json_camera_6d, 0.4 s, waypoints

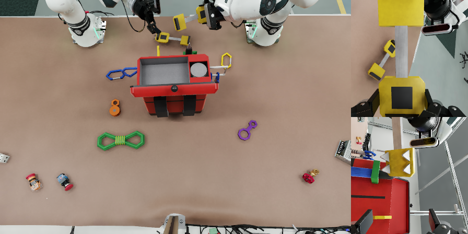R -74 -412 911, 54 66 -52, -3 -60 -80, 89. L 127 -475 962, -51 -30 80, -26 -84 -48, 71. Camera 1039, -2 -33 -94
{"right": {"position": [-0.074, -0.412, 0.911], "rotation": [0.838, -0.450, 0.308, -0.031, -0.603, -0.797], "gripper": 0.089}, "left": {"position": [0.127, -0.475, 0.962], "rotation": [-0.821, 0.453, -0.348, -0.259, -0.838, -0.481], "gripper": 0.071}}

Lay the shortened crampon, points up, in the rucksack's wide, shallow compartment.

{"right": {"position": [-0.021, -0.388, 0.895], "rotation": [0.739, -0.579, 0.345, -0.174, -0.659, -0.731], "gripper": 0.089}, "left": {"position": [0.106, -0.433, 0.904], "rotation": [-0.740, 0.575, -0.349, -0.170, -0.661, -0.731], "gripper": 0.030}}
